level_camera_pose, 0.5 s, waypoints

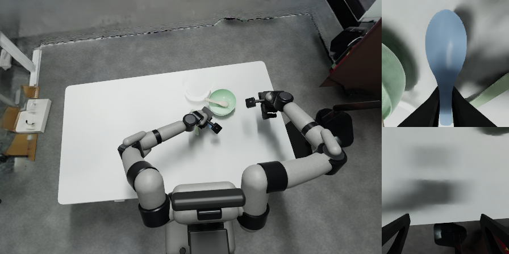R 357 1080 499, -1 100 0, -6 0 100, 89. L 71 1185 486, 18 96 21, -64 28 -71, 14. Camera 1232, -1 94 35, 100 1 0
R589770375499600500494500600089 L518796371518596521436528429014

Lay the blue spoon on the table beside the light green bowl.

R589770375499600500494500600090 L523804374518596521436528429000
